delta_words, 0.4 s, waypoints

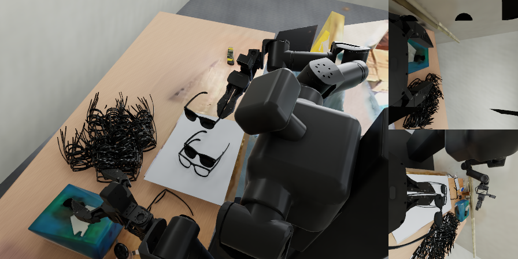R 110 809 744, -47 52 -72, -84 -2 54, 7. L -311 749 406, -82 25 52, 54 2 84, 108. Camera 1008, 0 77 64, 100 -1 0

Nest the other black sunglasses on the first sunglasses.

R right 17 down 4 near 78 tipnear 13 cw 1 tipleft 9 close 7
